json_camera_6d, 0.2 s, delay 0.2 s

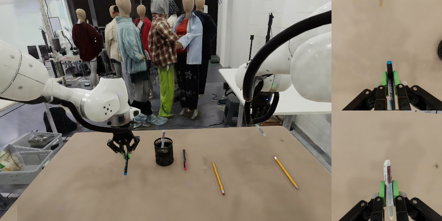R 413 52 894, 7 81 58, 99 -12 5, 10. L -163 191 815, 7 90 43, 99 -11 7, 9. Camera 579, -7 -90 -43
{"right": {"position": [0.413, 0.052, 0.894], "rotation": [-0.114, -0.566, 0.816, 0.991, -0.125, 0.052], "gripper": 0.010}, "left": {"position": [-0.163, 0.191, 0.815], "rotation": [-0.115, -0.420, 0.900, 0.991, -0.113, 0.074], "gripper": 0.009}}

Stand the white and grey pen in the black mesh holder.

{"right": {"position": [0.366, 0.031, 0.874], "rotation": [-0.099, -0.635, 0.766, 0.992, -0.126, 0.024], "gripper": 0.000}, "left": {"position": [-0.163, 0.191, 0.815], "rotation": [-0.115, -0.420, 0.900, 0.991, -0.113, 0.074], "gripper": 0.000}}
